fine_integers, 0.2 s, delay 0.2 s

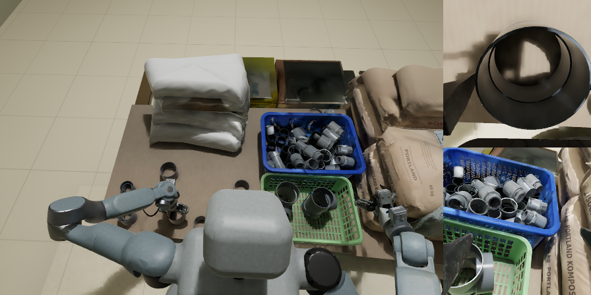R 326 -521 382, 87 0 -50, 15 -95 26, 101. L 292 288 50, 0 0 -100, 0 -100 0, 100. Camera -91 39 1337, 52 2 -85, 4 -100 0
32649,-52083,38204,25649,3969,14826,10140,29245,28794,4968,31396,-22,35,10003

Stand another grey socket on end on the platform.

32648,-52096,38198,25646,3971,14830,10140,29060,29659,8877,31437,368,44,10128
